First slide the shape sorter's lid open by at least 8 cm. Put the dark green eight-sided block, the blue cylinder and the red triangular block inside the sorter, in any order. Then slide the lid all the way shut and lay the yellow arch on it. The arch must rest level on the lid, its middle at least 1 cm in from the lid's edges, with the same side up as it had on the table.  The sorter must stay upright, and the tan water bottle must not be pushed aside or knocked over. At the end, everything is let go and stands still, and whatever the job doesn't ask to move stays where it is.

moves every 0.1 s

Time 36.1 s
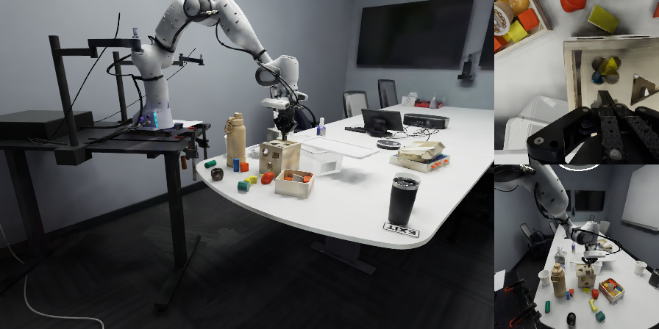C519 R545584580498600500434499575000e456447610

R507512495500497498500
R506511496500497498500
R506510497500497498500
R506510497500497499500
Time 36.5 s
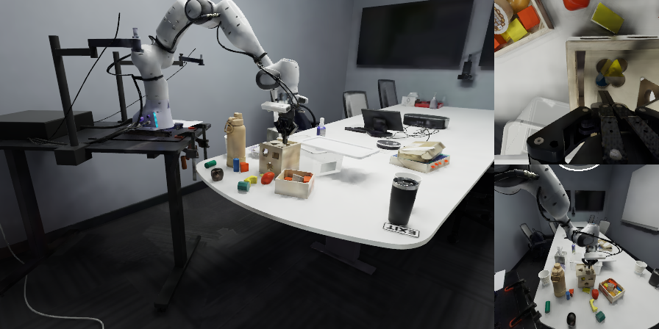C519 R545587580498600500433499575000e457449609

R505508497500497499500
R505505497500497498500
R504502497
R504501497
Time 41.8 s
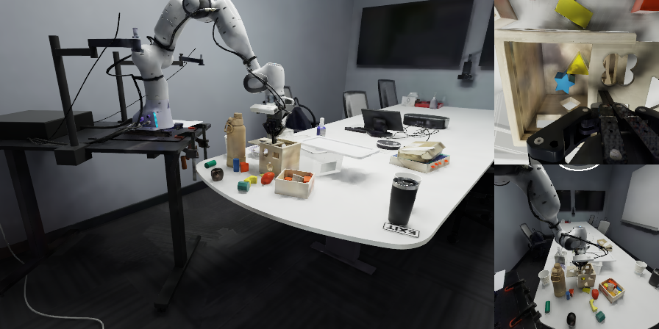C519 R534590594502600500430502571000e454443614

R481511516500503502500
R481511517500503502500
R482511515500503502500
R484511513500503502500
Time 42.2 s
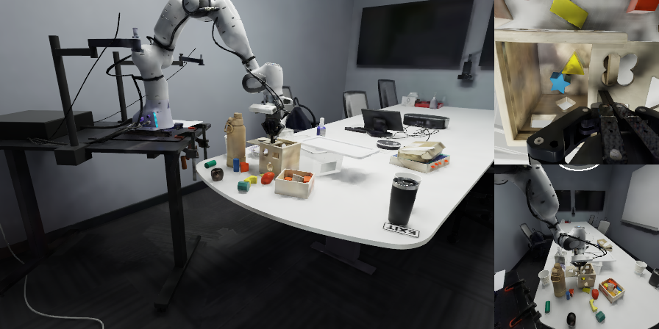C519 R533590595502600500430502571000e453442614

R486511512500503502500
R486511511500503502500
R487511511500503502500
R487511511500503502500
R487511511500503502500
R487511511500503502500
R489498507500503502500
R491485504500503502500
R489466503501501502500
R488447502502500501500
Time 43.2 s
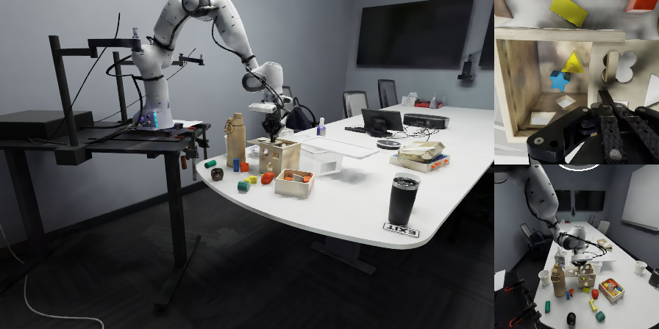C519 R533588596502600500430502571000e452441614

R479449488503497500500
R470460475505495499500
R464475470505495499500
R458492469506494499540
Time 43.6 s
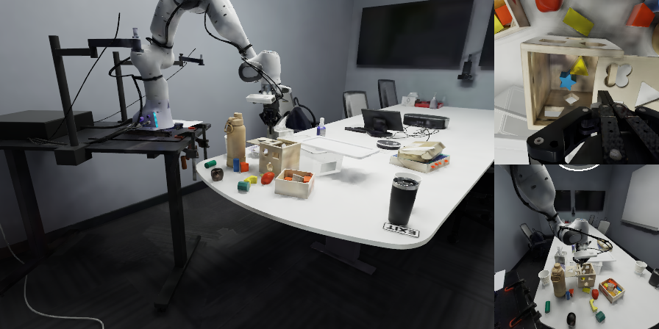C519 R530578588504600502426502567001e444434611

R457502473506493498540
R458507477507493497540
R456510482507493496540
R453510486507493495539
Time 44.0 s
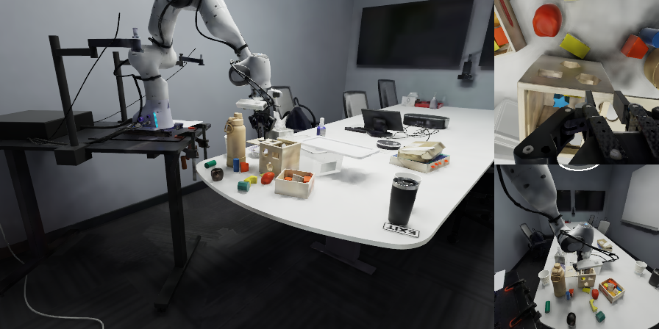C519 R520581580506599508422500562029e440433604

R453511490506492495530
R451511498506492496520
R449510505506492496511
R450510510505493496500
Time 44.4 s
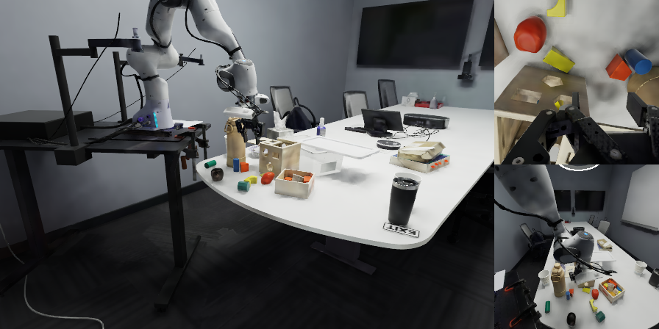C519 R506586576510598516416499554059e435433596

R450513513505493496500
R452515515505494497500
R455516516504495497500
R467513513503497498500
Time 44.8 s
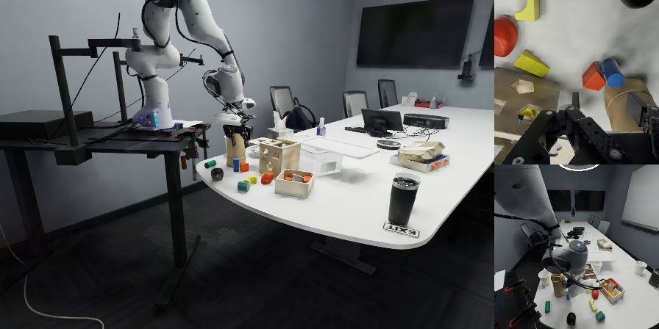C519 R494591579512597522412500548059e430433590

R478516512502498499500
R487518511
R492519511501499499500
R494518510
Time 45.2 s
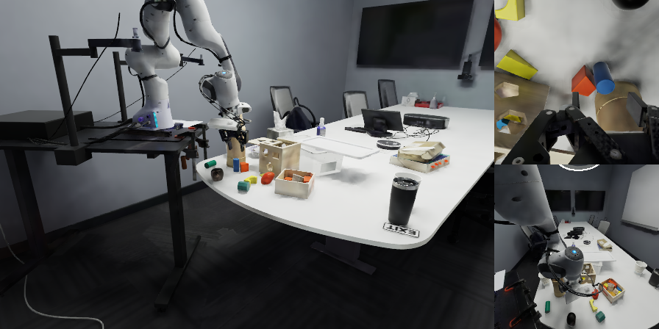C519 R491596582512597523411500545059e430436586

R494516508
R494513506502500500500
R495511504
R496510503
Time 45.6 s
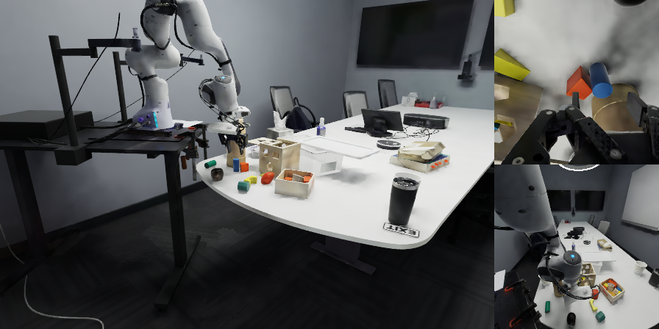C519 R490600584512596524410500545059e432439584

R497510502
R497510503
R497507502
R497505501
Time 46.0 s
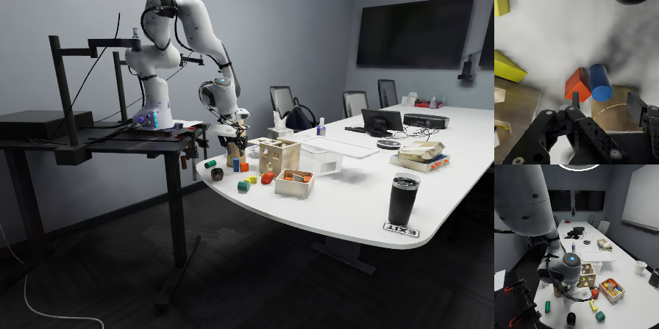C519 R489602584512596524411500545059e432441582

R498502500
R498501500
R497501500
R497501500
R497501500
R497501500
R497500500
R498500500
hold
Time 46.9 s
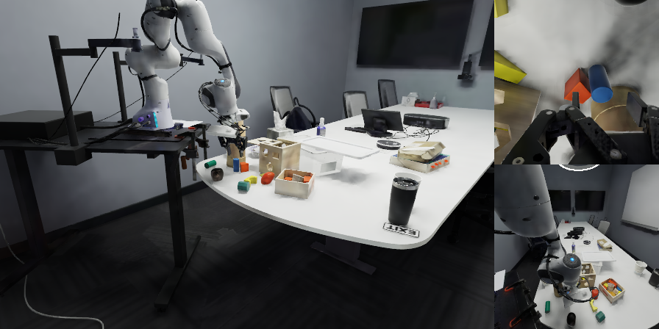C519 R489603584512596525411500545059e432441582

hold
hold
hold
R503507501
R507514501
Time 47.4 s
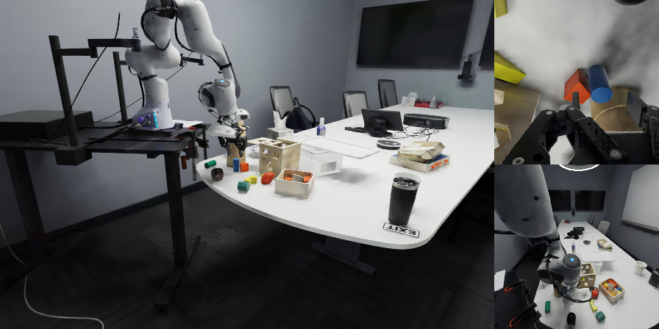C519 R489603585512596525411500545059e433442582

R507520503
R507525504
R506525504
R506524504
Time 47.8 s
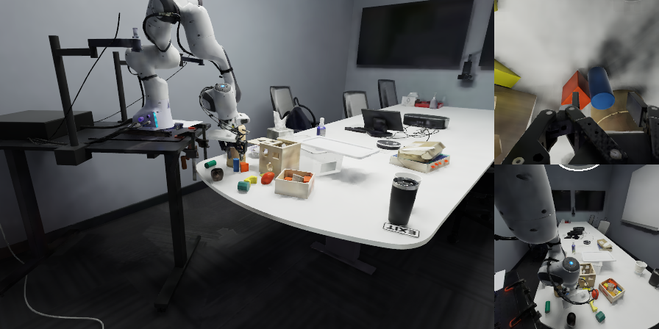C519 R489609587513596525411500546059e435446580

R503517502
R501511501
R501506499499498500460
R502504498499498500460
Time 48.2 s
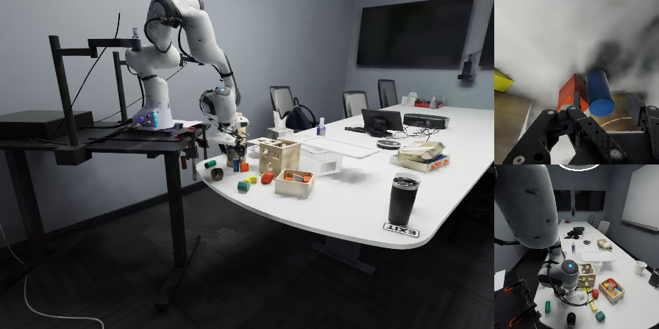C519 R489612588513596525411500546052e437449578

R502502498499499500460
R502502498499499500460
R502502498499499500462
R502502498499499500471
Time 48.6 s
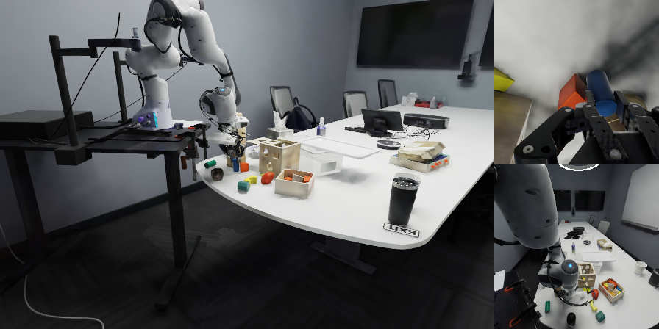C519 R489612588513596525411500545029e437449578

R502502498499499500471
R502502498499499501471
R502502499
R502502499
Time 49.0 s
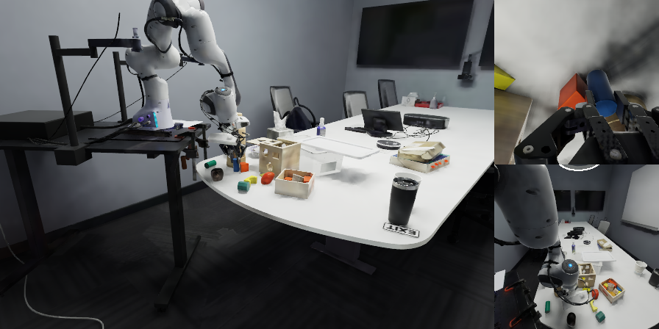C519 R489612587512596525410500544029e437449579

R501502499
R501502499
R493487497
R486471495
R484450491500499501490
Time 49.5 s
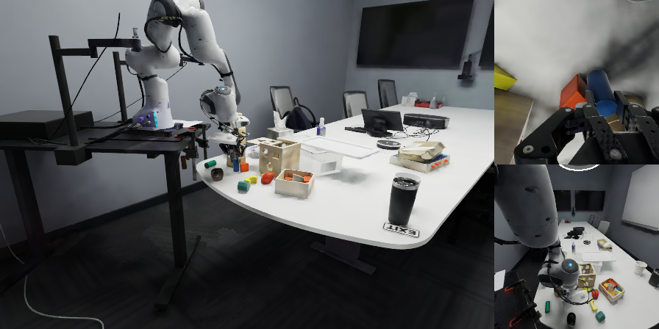C519 R489610586513596524410501544029e436446580

R482432488500495501490
R489418488499488502490
R495411489497481503490
R510416491495476504490
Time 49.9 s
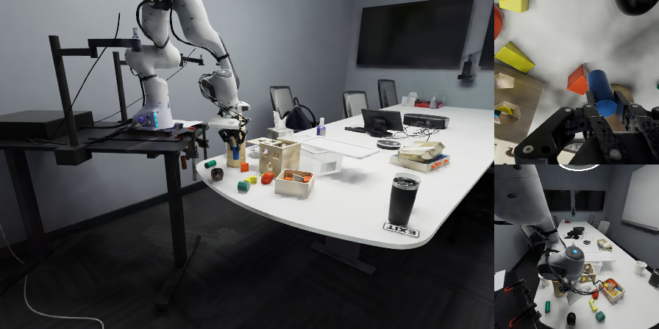C519 R490591581510597523406502533029e427434587

R522423494494474504490
R535436498494473503490
R543447500494473503490
R545460503495474502490
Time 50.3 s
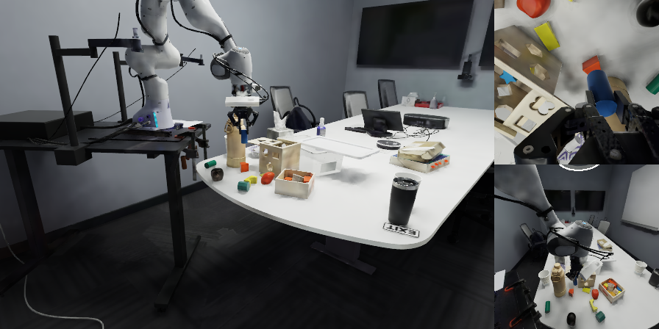C519 R501573579503598517400502506029e424425598

R544469503496475502490
R534478502497480502490
R534482502497481502490
R537485502498480502490
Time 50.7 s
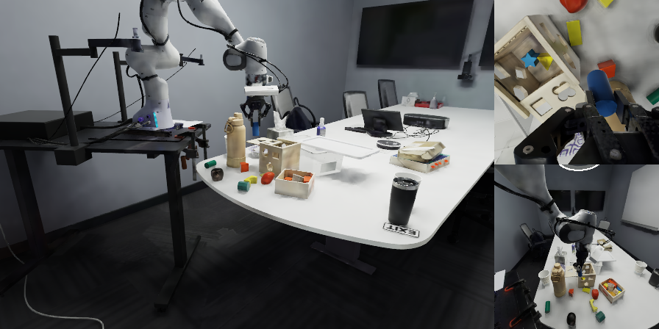C519 R513566579499599511401501484029e427426600

R533489502498483502490
R538491503499482501490
R541492503498481501490
R538494502499483501490
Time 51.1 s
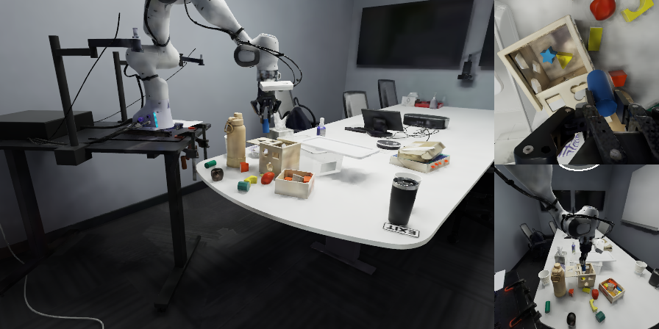C519 R524563580499600507406501466029e431429599

R540500503498482501490
R542507502498482501490
R540511502498482501490
R534524501499483501490
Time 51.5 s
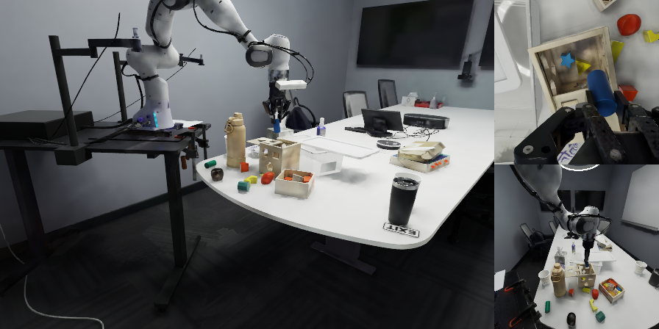C519 R536564581499600503414501450029e438435597

R526535499499483501490
R520541497499484500490
R515534497499488500490
R511530497499492499490
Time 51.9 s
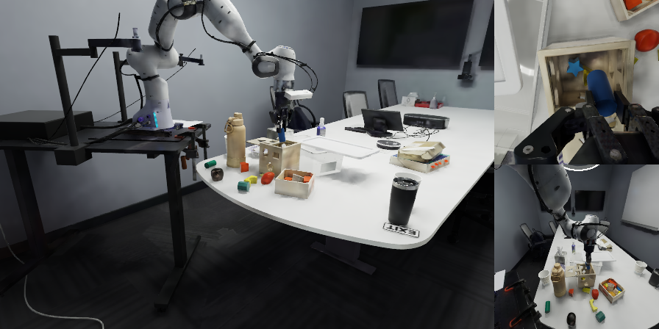C519 R541575581498600501422499437029e445443594

R508525497499494499490
R506521497500496499490
R504518497500497499490
R504515497500497499490
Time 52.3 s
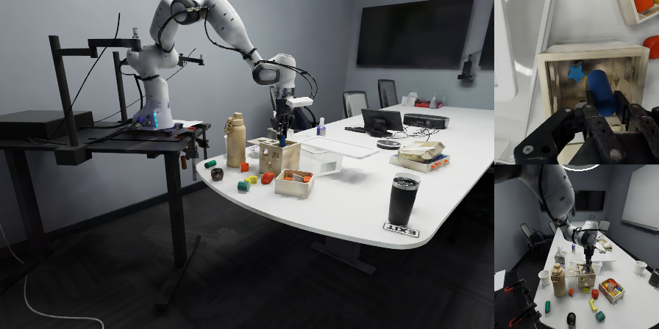C519 R542582581499600500425500434029e448447592

R503512497
R503510498
R503509498500498500490
R503508498
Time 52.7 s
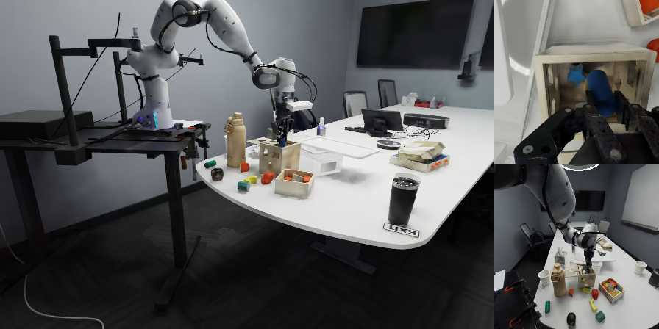C519 R542586581499600500426500432029e449449592

R503508498
R503506498
R502503498
R502501498
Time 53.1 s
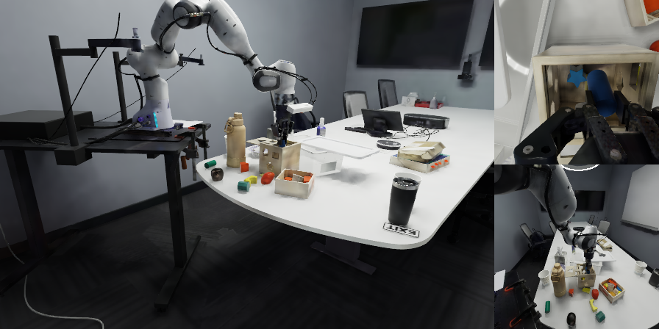C519 R542588581499600500427500432029e450451591

R502499498
R502499498
R502499498
R501499498
hold
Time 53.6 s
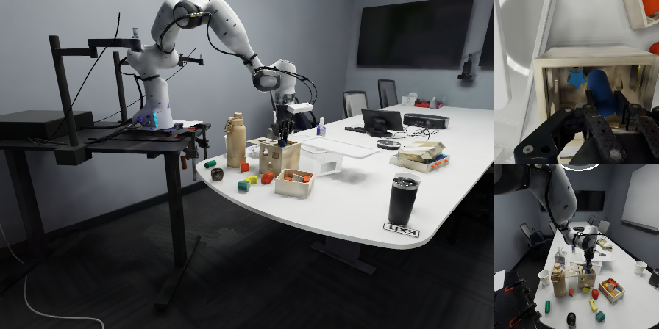C519 R543588581499600500427500432029e450451591

hold
hold
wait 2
R507510499
R514520496500499500490
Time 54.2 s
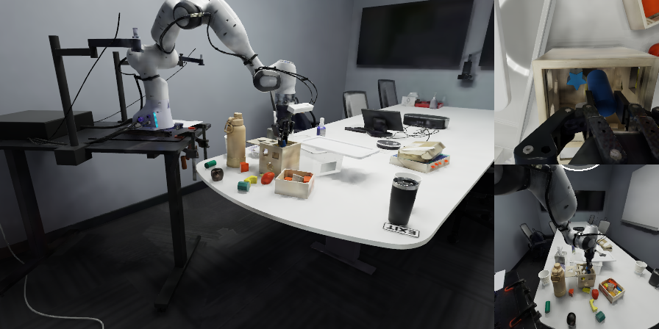C519 R543588580499600500427500432029e450452591

R516529495
R515535496
R511533497
R508529497
